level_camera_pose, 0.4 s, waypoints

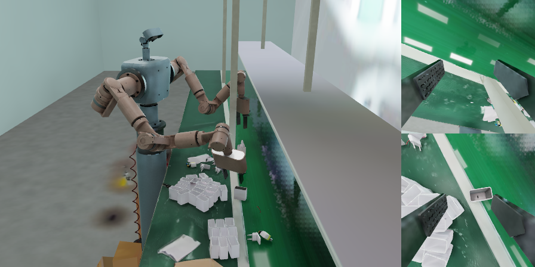R 152 758 1483, 20 88 42, 86 4 -50, 70. L 266 743 2203, 6 100 -2, 37 -4 -93, 82. Camera 873, 0 34 94, 100 0 0
R538690621520588542586504450070 L566686801506600498537496407082

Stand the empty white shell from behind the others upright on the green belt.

R546694624517586548594501466068
